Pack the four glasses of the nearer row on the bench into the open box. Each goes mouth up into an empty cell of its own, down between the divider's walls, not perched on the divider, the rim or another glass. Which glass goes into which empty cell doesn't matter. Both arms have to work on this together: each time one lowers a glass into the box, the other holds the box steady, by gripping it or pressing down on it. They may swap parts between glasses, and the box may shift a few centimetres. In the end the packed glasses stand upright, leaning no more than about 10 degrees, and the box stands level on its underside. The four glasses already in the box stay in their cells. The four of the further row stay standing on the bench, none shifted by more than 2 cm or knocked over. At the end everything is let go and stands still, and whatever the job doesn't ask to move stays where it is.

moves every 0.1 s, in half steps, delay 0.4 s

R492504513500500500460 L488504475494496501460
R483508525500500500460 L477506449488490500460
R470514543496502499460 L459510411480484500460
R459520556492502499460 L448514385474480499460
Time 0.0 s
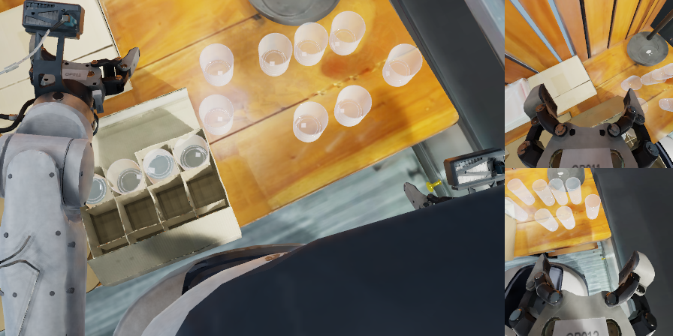C580 R565739294481559578597501523127e600670175 L442727337505558581600502493126e442692206

R451516566494502501460 L448516375472478497460
R453516567494502501460 L452518373472476497464
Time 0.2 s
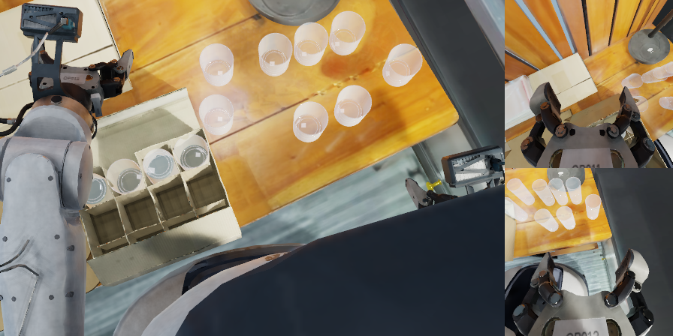C580 R563740296481560578597501523096e599673177 L439728332502561579600502496093e442691203

R454518565492502501463 L474536375470476497479
R456520565492502501477 L496552377470478495492
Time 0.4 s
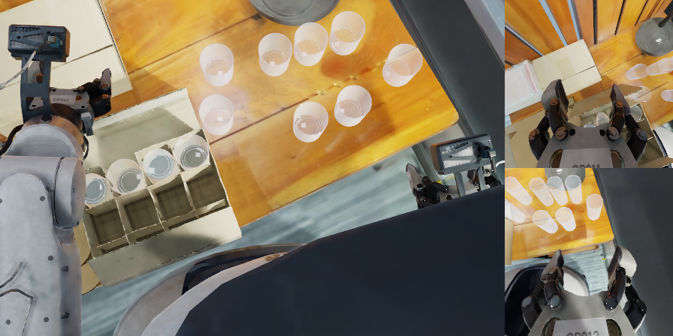C580 R560742301482563576598501522069e597679182 L434730320497569572600502502066e443689196

R456522565494502501490 L521566384471478493500
R456526563494504499500 L535574386471478491500
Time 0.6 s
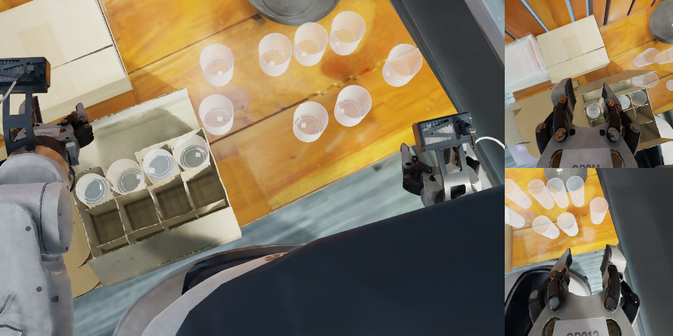C580 R555744307483565574598502521040e594686188 L429732307492576564599501511038e445687189

R462526552494502499500 L546558391474482489500
R468522543494500501500 L543540390475482491500
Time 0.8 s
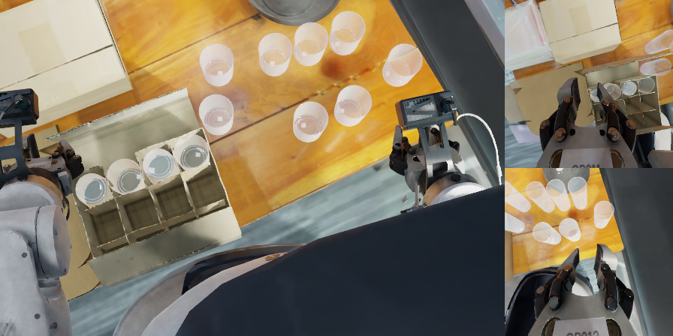C580 R551747313484568571598502520020e590692195 L428737295488582555598501519030e448684183

R480518531 L538512401487490494500
R486512522 L537496409494496497500
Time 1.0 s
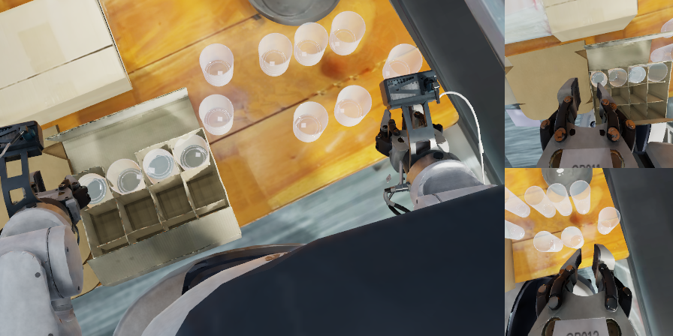C580 R548749318484570570598502519018e587695200 L430742287486586548597501525030e451681179

R492508511 L533496410
R497502504 L535502409
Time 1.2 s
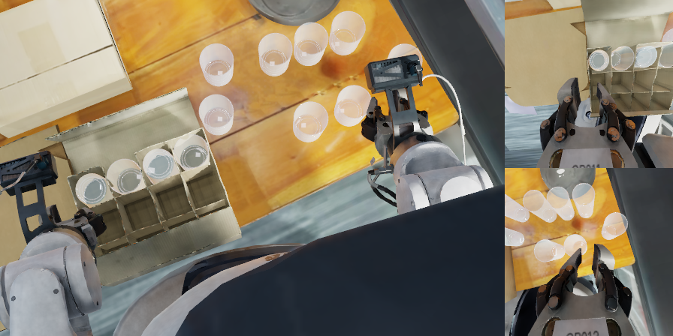C580 R544752322485571568598503519018e584699206 L434748275486591539595501532030e456677174

L529510418e501424449
L525514429e495438462
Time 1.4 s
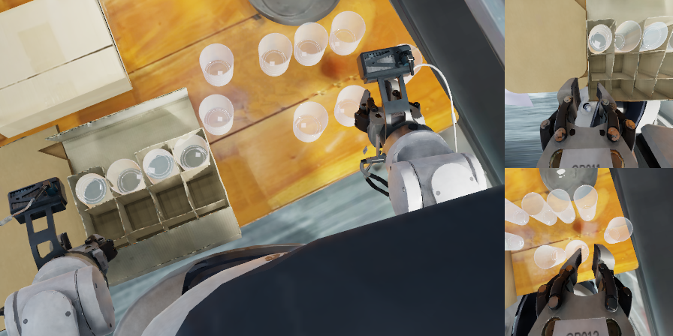C580 R542753325485572568598503519018e582700209 L438748266487592536594500534030e459672168

L515510460
L508506479
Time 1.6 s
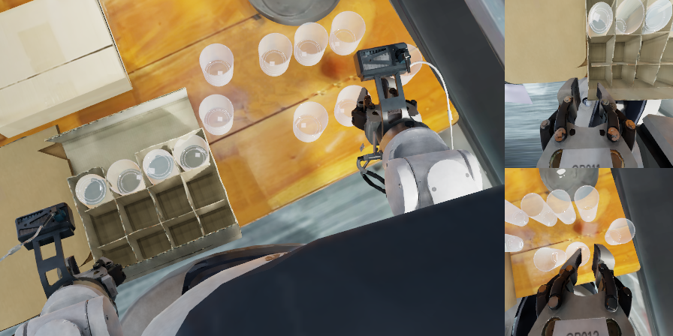C580 R542754326485572568598503519018e581700210 L442748256486592536594500535030e461662161

L503502496
hold
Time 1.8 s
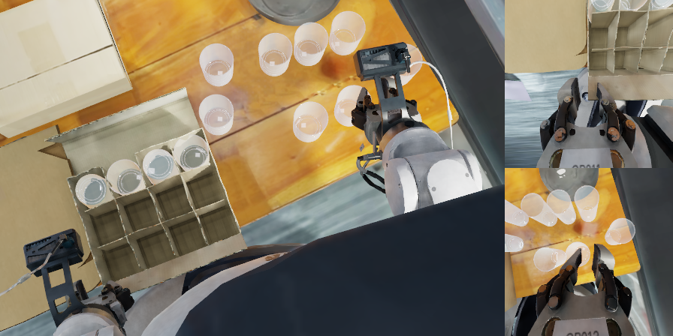C580 R542754326485572568598503519018e581700210 L444749250486592536594500535030e462656157

hold
hold
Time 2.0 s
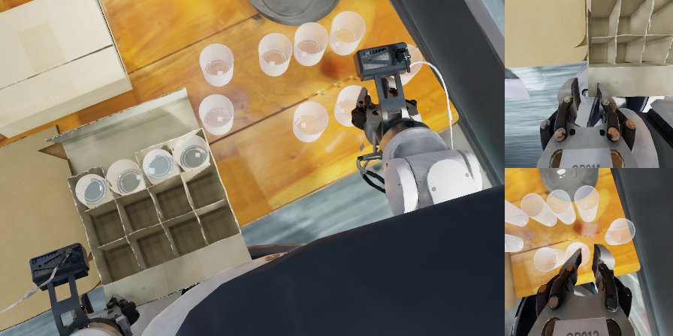C580 R542754326485572568598503519018e581700210 L445749247487593535594500535030e462654156

hold
R500510502498502500500 L488496532508502503500
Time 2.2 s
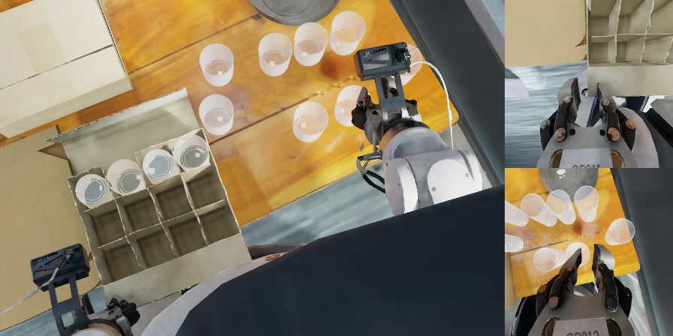C580 R542754326485572568598503519018e581700210 L445749247487593535594500535030e461655156

R500522502 L476492567515502505500
R500526502 L471518580521500508500
R500526502 L472548576523500508500
R498522502 L487564540513500504500
R498520500 L496562511508498501500
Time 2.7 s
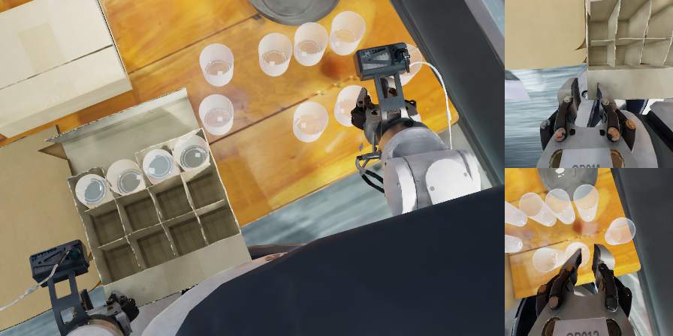C580 R542756326486572568598503518018e581700211 L443749253486591539594500534030e461658158

R498512500500500500482 L502538498502498500470
R498504500500500500482 L500512498498500500470
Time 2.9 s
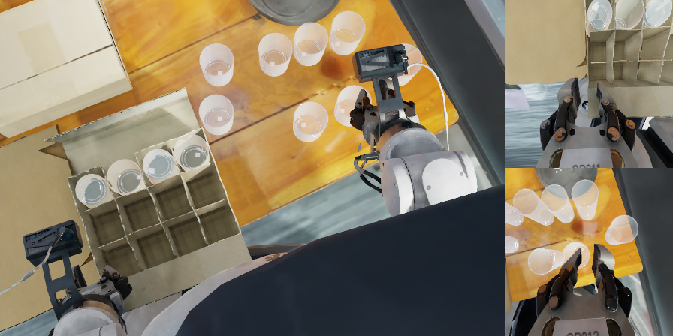C580 R542758326486572568598503518018e580701211 L440752260483588545594500534030e460662160

R500500500500500502492 L499498504500500500483
L501498504
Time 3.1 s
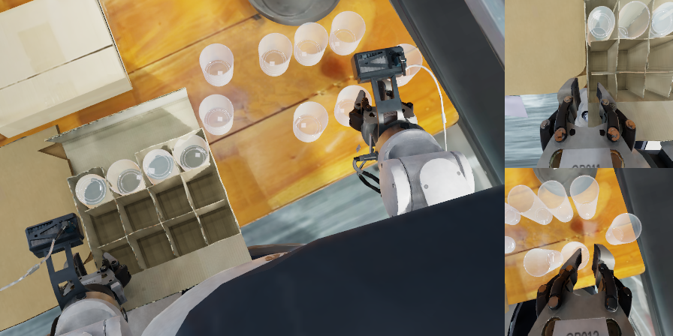C580 R542760326486572568598503518018e580701211 L439759263482585550594500535030e460666163

L501498504
L502498502
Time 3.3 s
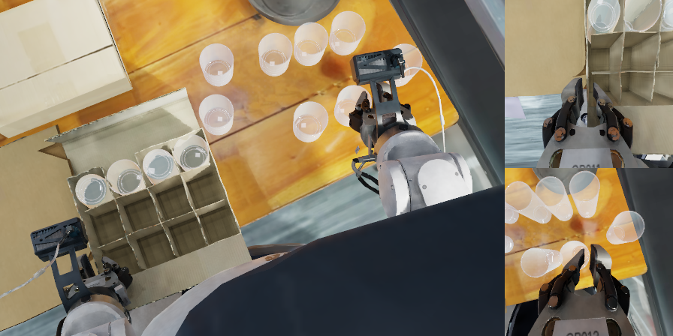C580 R541761326486572568598503518004e580701211 L439761262481585549594501535002e460667164

R500482500500498500496
R500466502500496500496
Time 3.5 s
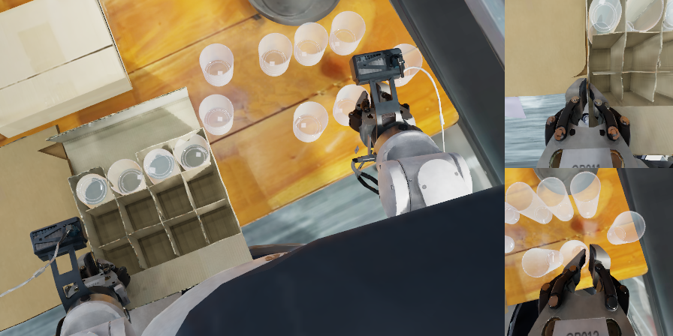C580 R541761326485572568598503518004e580701211 L439761262481585549594501535002e460667164

R499434506502484500496
R499414506500474500496
R500388512502468498496
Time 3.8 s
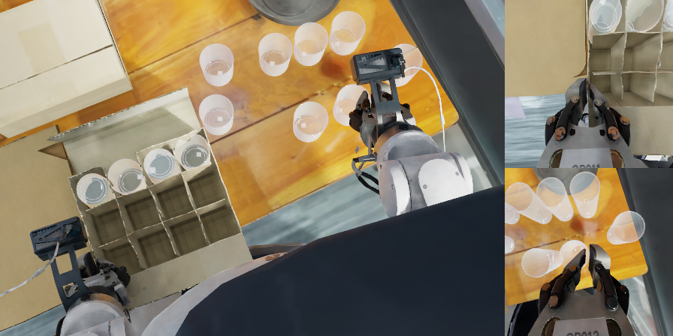C580 R542760326485573567598503518004e580701211 L439761262481585549594501535002e460667164

R496374513504462501496
R465396490506460501496 Le490500498
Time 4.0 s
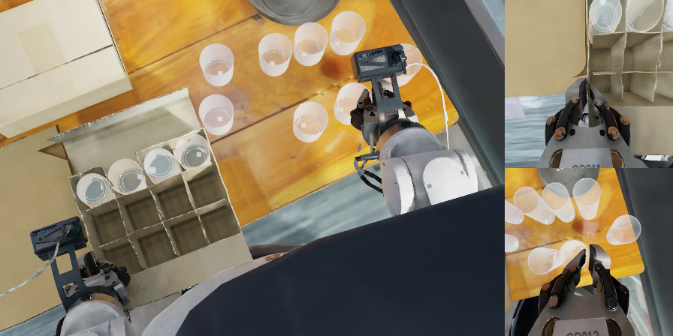C580 R541756326483573566598504521004e582700212 L439761262481585549594501535002e460667164

R440424463506462499496 Le490500498
R412468435502460500496
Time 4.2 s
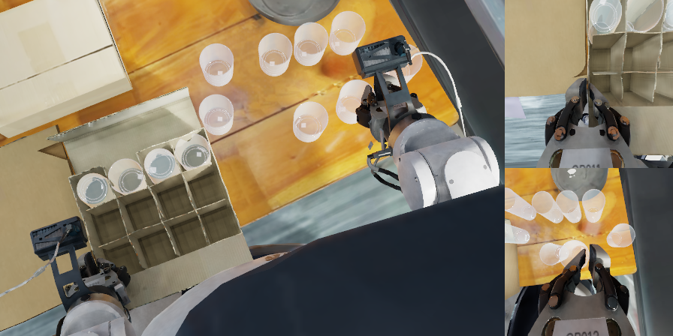C580 R540745326474574562594504535004e587700214 L439761263481585549594500535002e460667164

R403494429502460502496
R401510421498460502496
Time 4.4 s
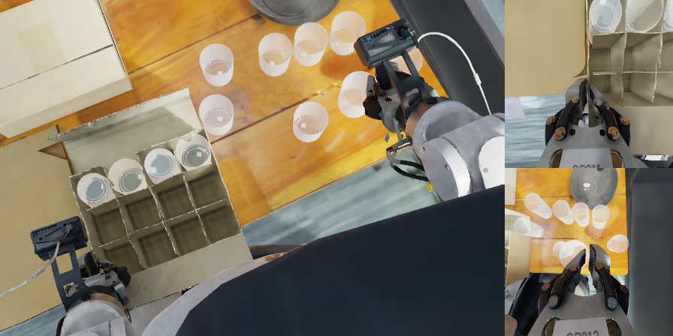C580 R538734325465573559588503548004e591699217 L439761263481585549594500535002e460667164

R401508421500460500496
R402506423500460500496
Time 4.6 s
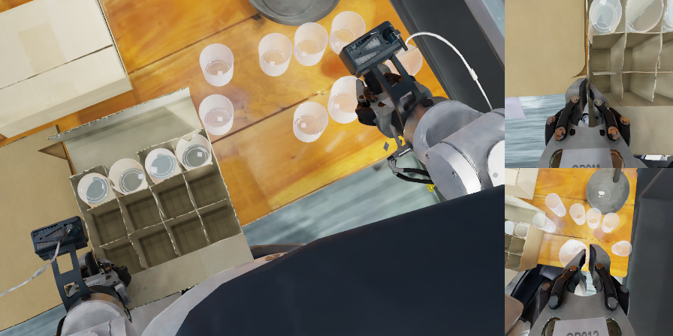C580 R532730321459573555582503557004e593699217 L439761263482585549594500535002e459667164

R402506423500460500496
R402512423500460500496
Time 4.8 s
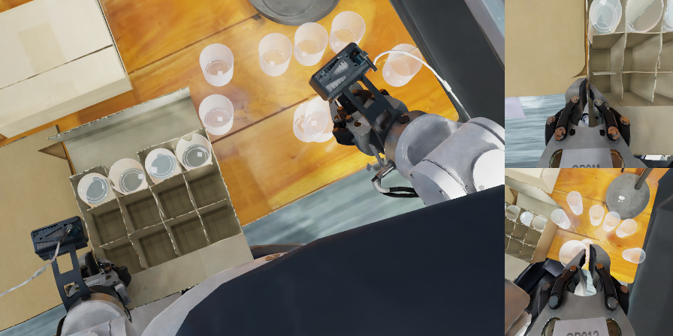C580 R519731311449573546570504571004e593699217 L439761263482585549594500535002e459667164

R402516423500460502496
R418520436500466500496
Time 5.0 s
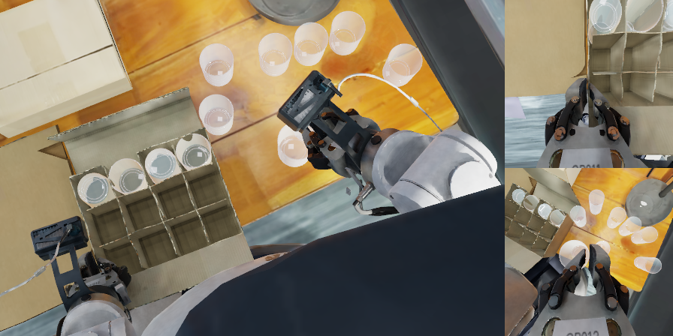C580 R509731303443573538559504581004e593699217 L439761263482585549594500535002e459667164

R434522447500472500496
R452520465500480500496
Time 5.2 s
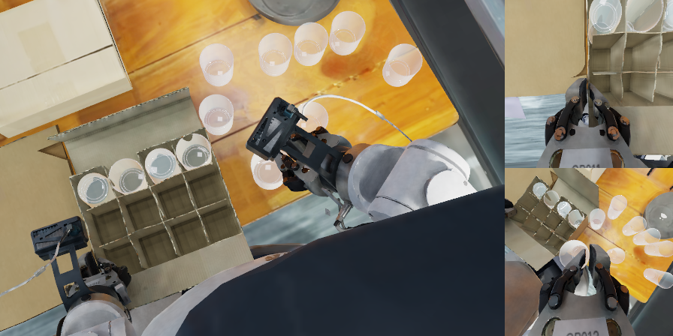C580 R502732297439573532550503587004e591700218 L439761263482585549594500535002e459667164

R468518476500488500496
R484508489
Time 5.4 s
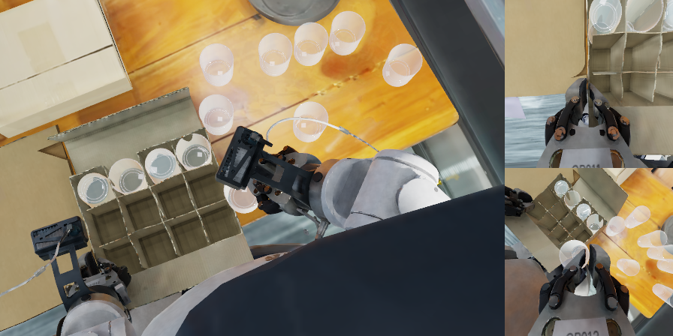C580 R493734289435573523538504593004e589700220 L439761263482585549594500535002e459667164

R495502495
hold
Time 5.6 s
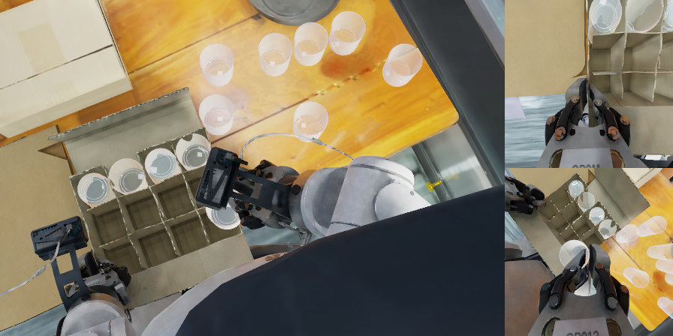C580 R487736284433573517529504596004e587701222 L439761263482585549594500535002e459667164

hold
R502502502504500503496
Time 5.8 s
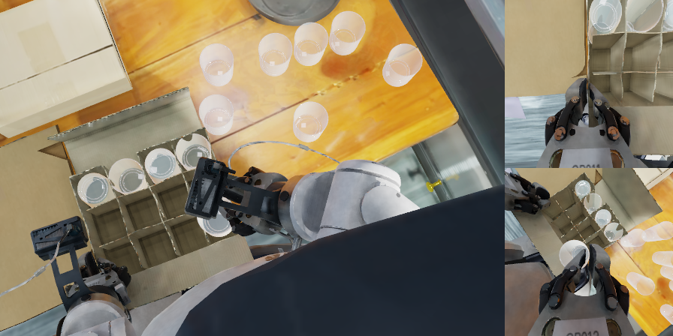C580 R484738282433573515526504597004e586701222 L439761263482585549594500535002e459667164

R505506505506500503496
R506520499
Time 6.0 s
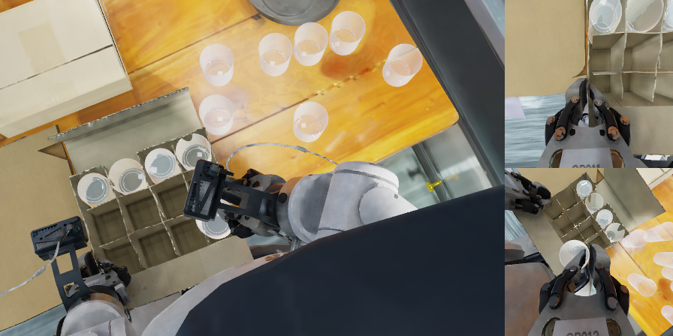C580 R484738282433573515526504597004e586701222 L439761263481585549594500535002e459667164

R504526499
R502536498
R502544498
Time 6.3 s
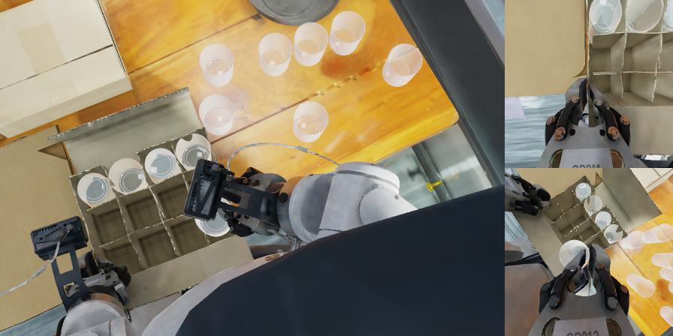C580 R484738283432571517525502597004e587701222 L439761263481585549594500535002e459667164

R503550496
R503550496
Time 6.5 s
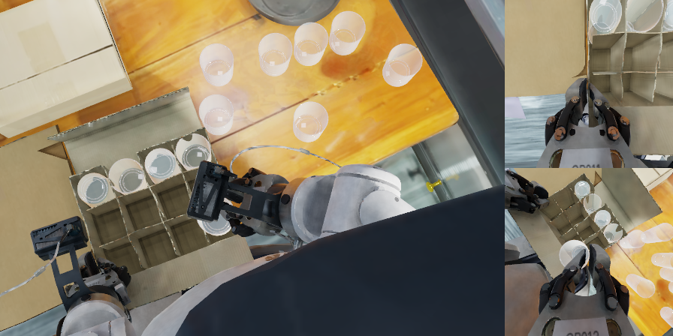C580 R484741283432571517526502597004e587701222 L439761263481585549594500535002e459667164

R503542494
R503534496
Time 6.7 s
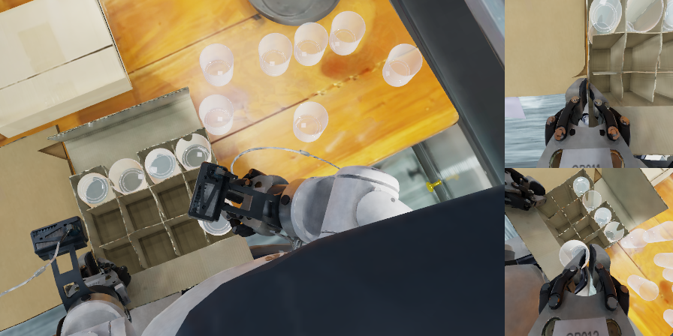C580 R484745283431571517526501597004e588701222 L439761263481585549594500535002e459667164

R500520498
R500512498
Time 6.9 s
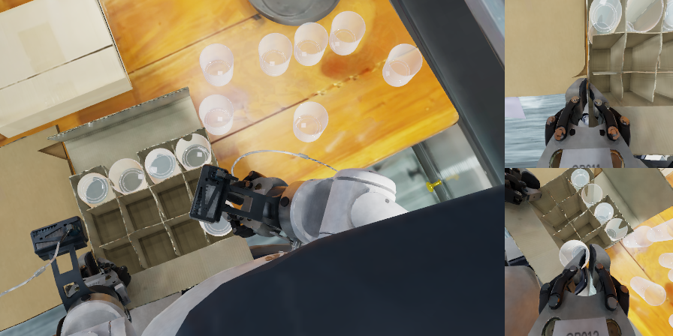C580 R484748283431571517526502597004e588701222 L439761263481585549594500535002e459667164

hold
hold
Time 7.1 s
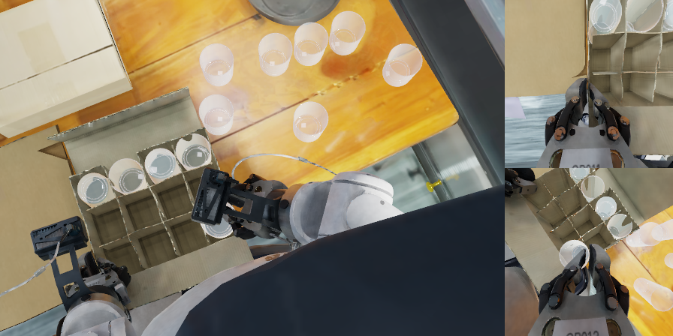C580 R484753283432571517526502597004e588701222 L439761263481585549594500535002e459667164

hold
hold
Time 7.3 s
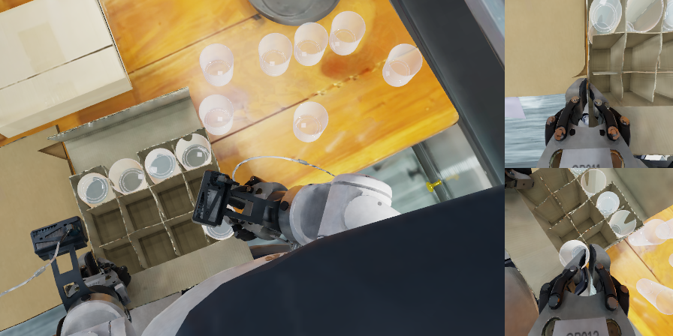C580 R484754283432571517526502597004e588701222 L439761263481585549594500535002e459667164

R500498502502500500514
R500498502502500500512
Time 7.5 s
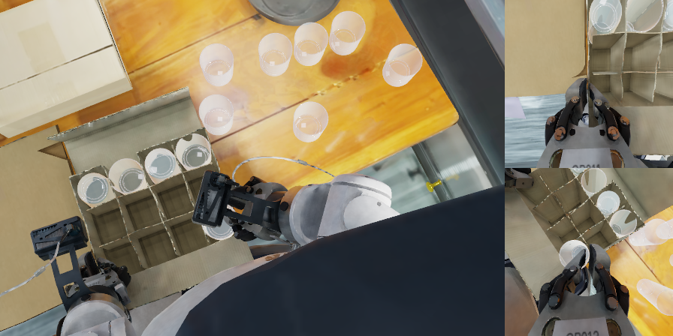C580 R484754282432571517526502597004e588701222 L439761263481585549594500535002e459667164

R514484515500506500510
R529468528498510500500
R557466557498528498500
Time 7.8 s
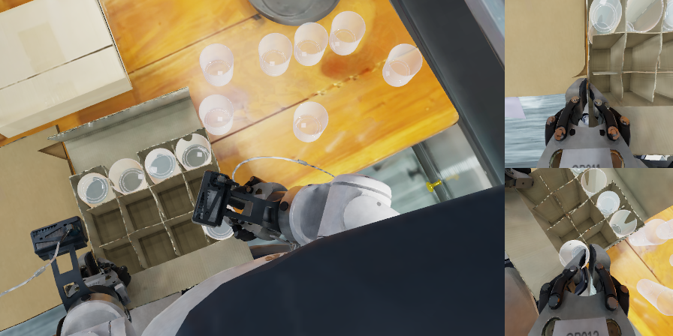C580 R484754283432571517526502597005e588701222 L439761263481585549594500535002e459667164

R579472580499542494500
R588486583495546493500
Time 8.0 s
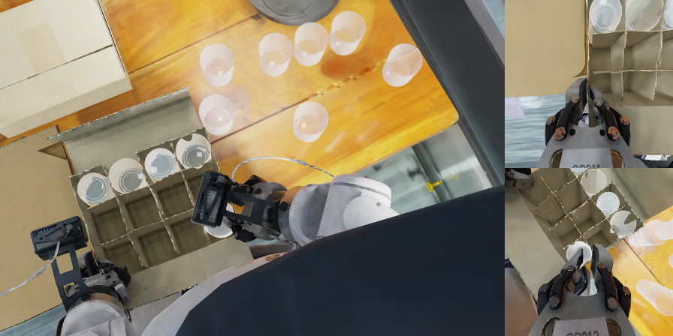C580 R485753283432571518527502596014e588701222 L439761263481585549594500535002e459667164

R590494588495546495500
R590504588496546497500
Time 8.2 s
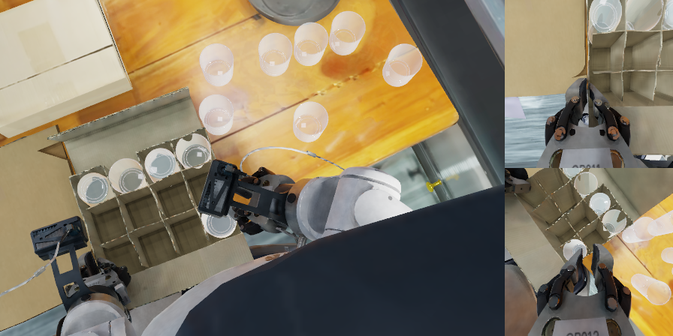C580 R488750287433572521532502595015e589701221 L439761263481585549594500535002e459667164

R590512586496548497500
R577524569494540497500
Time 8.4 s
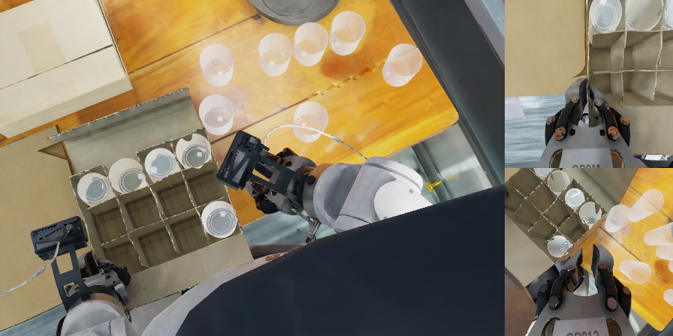C580 R499748298441574533550502586015e589700219 L439761263481585549594500535002e459667164

R563528556494532497500
R545524543496524497500
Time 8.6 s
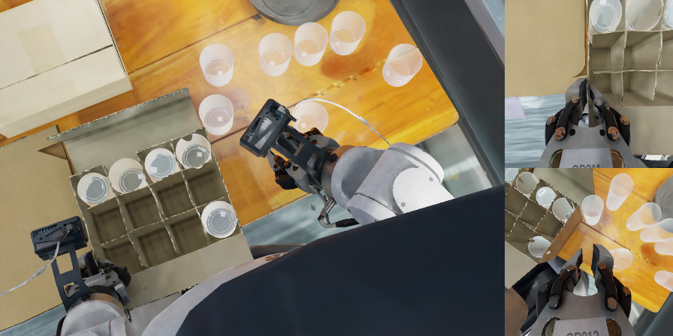C580 R506748305446575539561502579015e589700219 L439761263481585549594500535002e459667164

R531520530498514498500
R516512515498506498500
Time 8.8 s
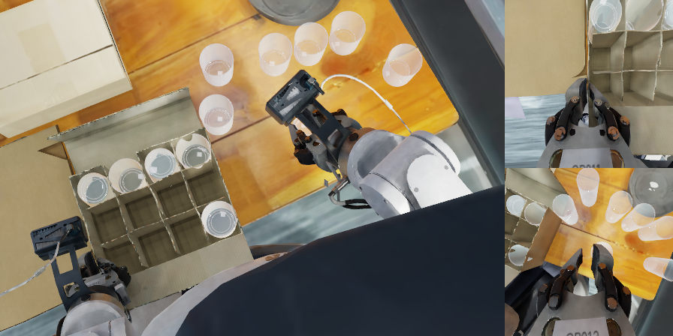C580 R516750315456576547575503566015e587701219 L439761263481585549594500535002e459667164

R509504506
hold
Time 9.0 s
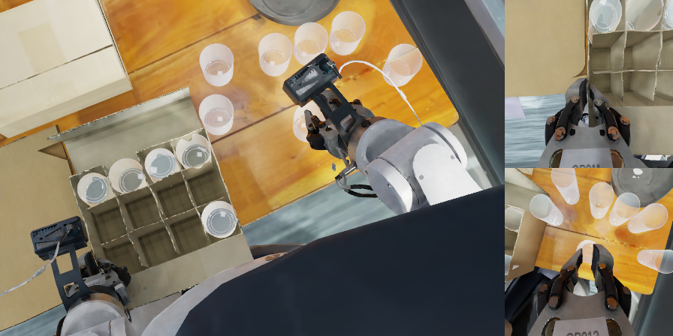C580 R521752319461578549581503559015e586701220 L439761263481585549594500535002e459667164

hold
hold
